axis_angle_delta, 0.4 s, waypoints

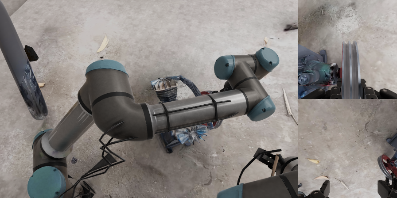R 373 -316 429, 50 -2 -87, 3 100 -1, 87. L 641 -82 183, -8 26 -96, 74 -63 -23, 33. Camera 37 -134 1011, 46 31 -83, 55 -83 0

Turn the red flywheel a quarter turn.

right gripper: 8.7
left position: 0.0 -0.1 0.4; rotation: -0.83 -0.55 -0.07 0.6; gripper: 5.5
